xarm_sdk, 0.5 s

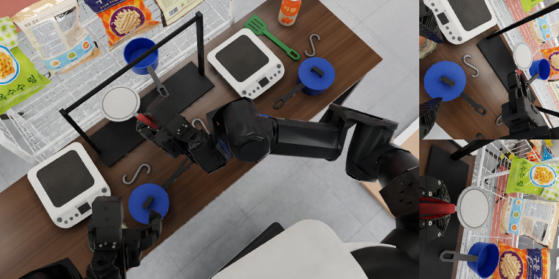R 553 -71 105, 79 13 -60, 16 -99 1, 16. L 388 86 158, 49 -40 -78, -65 -76 -2, 85. Camera 174 47 1040, 24 -21 -95, -66 -75 0
right.set_servo_cartesian([553.4, -70.9, 105.0, 179.4, -53.0, 9.7])
right.set_gripper_position(147)
left.set_servo_cartesian([388.0, 86.2, 157.6, -178.8, -38.9, -41.2])
left.set_gripper_position(781)

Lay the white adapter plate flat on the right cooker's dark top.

right.set_servo_cartesian([507.0, -99.5, 123.8, 179.6, -53.3, 9.8])
right.set_gripper_position(0)
left.set_servo_cartesian([401.0, 34.8, 137.2, -179.1, -37.8, -47.0])
left.set_gripper_position(780)
